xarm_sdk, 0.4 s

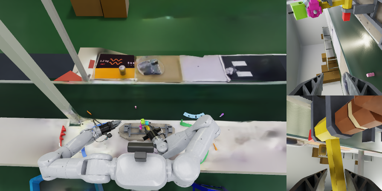R 348 -13 138, 79 48 -38, -54 84 -7, 21. L 374 185 159, 53 -83 -14, 1 17 -99, 28. Camera -124 -32 1317, 53 4 -85, 3 -100 -2
right.set_servo_cartesian([348.3, -13.4, 137.8, -169.5, 67.2, -137.5])
right.set_gripper_position(216)
left.set_servo_cartesian([374.1, 184.6, 159.0, -97.8, 5.4, -148.1])
left.set_gripper_position(285)

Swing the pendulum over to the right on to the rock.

right.set_servo_cartesian([351.0, -26.3, 136.2, -185.9, 68.8, -155.9])
right.set_gripper_position(203)
left.set_servo_cartesian([374.1, 184.5, 159.0, -97.8, 5.5, -148.1])
left.set_gripper_position(277)
